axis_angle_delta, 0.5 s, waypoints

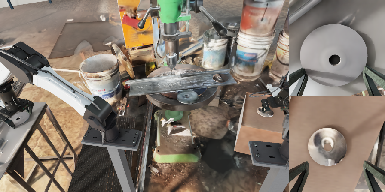R 499 -426 272, 29 7 -95, 27 -96 1, 97. L 91 802 470, 3 19 -98, 99 -17 0, 95. Camera -413 4 1065, 75 24 -61, 22 -97 -11

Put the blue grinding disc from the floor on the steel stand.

right position: 0.8 0.7 0.6; rotation: 0.61 -0.59 -0.52 2.4; gripper: 9.8
left position: -0.1 -0.3 -0.5; rotation: -0.90 -0.41 0.15 0.4; gripper: 7.6
